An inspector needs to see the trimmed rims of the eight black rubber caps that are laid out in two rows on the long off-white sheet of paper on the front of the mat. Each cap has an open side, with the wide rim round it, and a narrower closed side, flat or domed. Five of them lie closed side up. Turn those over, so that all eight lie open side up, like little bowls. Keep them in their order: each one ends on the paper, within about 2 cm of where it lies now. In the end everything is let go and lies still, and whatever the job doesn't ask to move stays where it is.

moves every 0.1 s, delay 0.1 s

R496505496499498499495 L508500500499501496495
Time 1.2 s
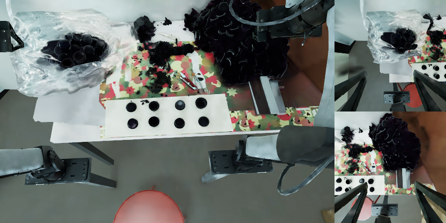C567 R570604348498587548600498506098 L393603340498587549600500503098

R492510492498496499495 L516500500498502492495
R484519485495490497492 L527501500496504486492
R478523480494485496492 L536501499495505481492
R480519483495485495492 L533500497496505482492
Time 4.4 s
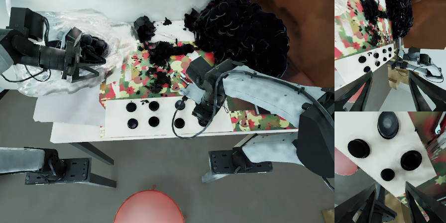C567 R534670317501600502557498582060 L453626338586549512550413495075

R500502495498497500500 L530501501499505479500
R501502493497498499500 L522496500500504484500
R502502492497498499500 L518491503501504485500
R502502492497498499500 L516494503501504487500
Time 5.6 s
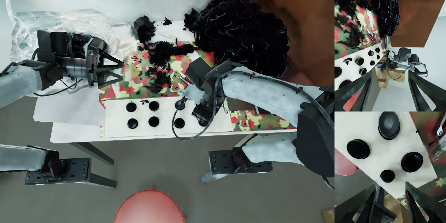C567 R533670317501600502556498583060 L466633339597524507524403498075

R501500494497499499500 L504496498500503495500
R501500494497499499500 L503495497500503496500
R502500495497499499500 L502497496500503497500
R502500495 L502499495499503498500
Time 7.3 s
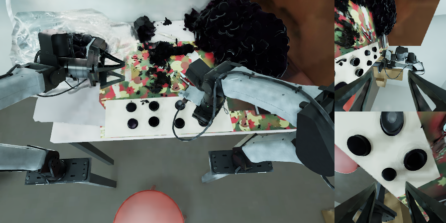C567 R534671315502600500555499584060 L467632338598520505520402497075

hold
hold
R499506499501501501500
R498512498
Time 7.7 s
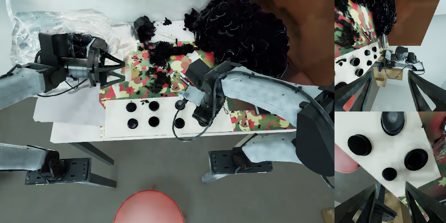C567 R534671315502600499555500584060 L467632338598520505520402497075

R499514497501502501500
R499515497
R499514499500503501500
R498514500500503501500
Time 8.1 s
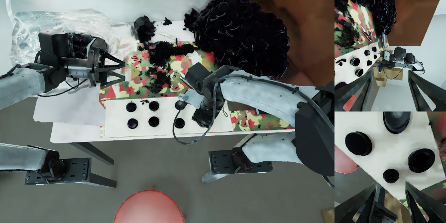C567 R533674314501600500554500584060 L467632338598520505520402497075

R499514500500503501500
R499511500500503501500
R499510500501503501500
R500510500
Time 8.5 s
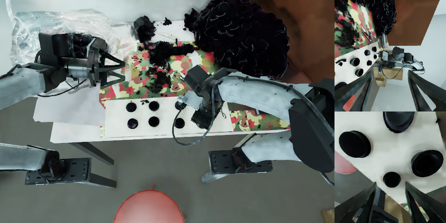C567 R533676314501600499554500584060 L467632338598520505520402497075

R502510499501501500495
R503508499500500499495
R502506500501500499493
R502505500501500499495
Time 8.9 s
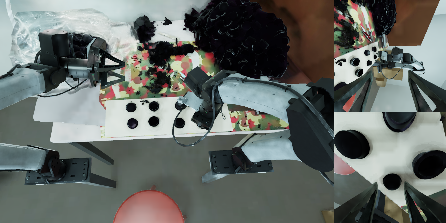C567 R533678314500600499554500584054 L467632338598520505520402497075

R502504500
R503504500
R503504500
R503504500
R503504500
R503504500
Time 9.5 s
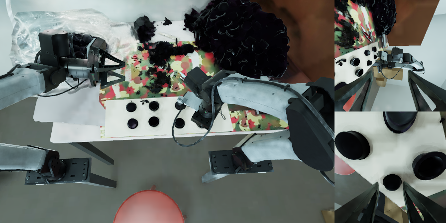C567 R533678314500600500554500584051 L467632338598520504520402497075

R503504500
R503503500
R502501501
hold
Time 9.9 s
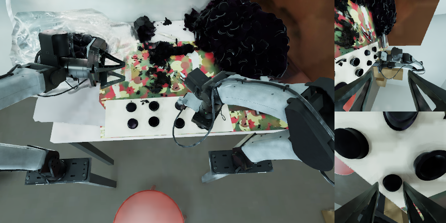C567 R533679313501600500554500584051 L467632338598520504520402497075

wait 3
R501500501500501500495
R501500501500501500495
R501501500500501500492
R500500500500500500492
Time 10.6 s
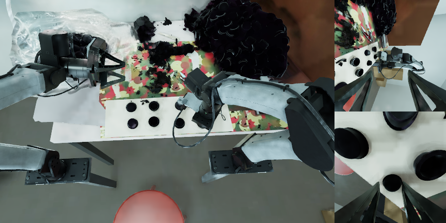C567 R533679313501600500554500584045 L467632338598520504520402497075

R500500500500501500492
R501500500500501500492
R501500500500501500492
R500500500500501500492
